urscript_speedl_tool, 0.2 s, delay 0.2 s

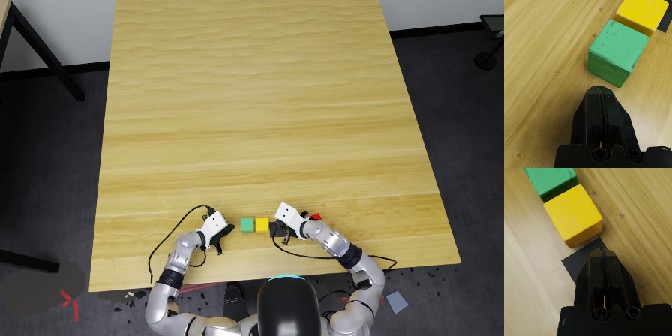R 67 1039 254, -61 72 33, 47 0 88, 0. L -78 1053 245, 70 58 41, 52 -2 -85, 0. Camera 1086, -1 92 39, 100 1 0

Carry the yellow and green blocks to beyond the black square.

speedl(in_tool([0.000, 0.000, 0.000, 0.00, 0.00, 0.00]), a=5) # right
rq_move(255) # right
speedl(in_tool([0.001, -0.001, 0.001, 0.00, 0.00, 0.00]), a=5) # left
rq_move(255) # left
